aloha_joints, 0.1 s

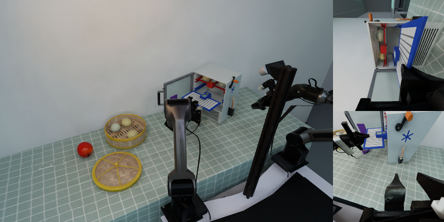R joints 4 41 -28 12 34 -17, 224 -254 202, 72 19 -66, 26 -96 0, 52. L joints -24 124 -63 44 -66 68, 423 -32 152, 47 -88 0, 0 0 -100, 5. Camera -441 580 841, 73 -37 -58, -45 -89 0
[-0.426, 2.163, -1.095, 0.767, -1.145, 1.186, 0.05, 0.063, 0.724, -0.490, 0.213, 0.601, -0.301, 0.53]

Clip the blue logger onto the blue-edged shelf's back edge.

[-0.438, 2.183, -1.132, 0.766, -1.131, 1.175, 0.00, 0.063, 0.724, -0.490, 0.213, 0.601, -0.301, 0.53]
